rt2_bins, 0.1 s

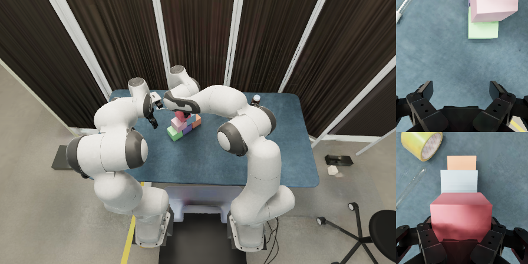R 549 118 190, -1 0 -100, -79 -62 1, 68. L 473 293 189, 0 0 -100, -78 -63 0, 85. Camera -195 -17 1216, 51 3 -86, 4 -100 -2

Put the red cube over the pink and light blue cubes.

0 128 128 126 128 128 128 172 128 128 128 128 128 128 0
